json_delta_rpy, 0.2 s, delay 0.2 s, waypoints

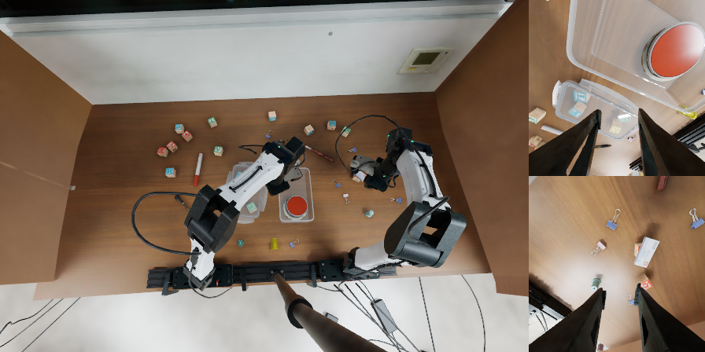R 282 -346 127, 0 1 -100, 83 -56 0, 36. L 285 -2 111, 2 7 -100, -91 -40 -4, 44. Camera 15 41 918, 36 -2 -93, -5 -100 0

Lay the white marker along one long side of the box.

{"right": {"position": {"x": 0.3, "y": -0.2, "z": -0.2}, "rotation": {"roll": -0.1, "pitch": -0.1, "yaw": -0.1}, "grip": 0.36}, "left": {"position": {"x": 32.9, "y": 67.2, "z": 4.5}, "rotation": {"roll": -2.5, "pitch": -3.1, "yaw": 14.4}}}
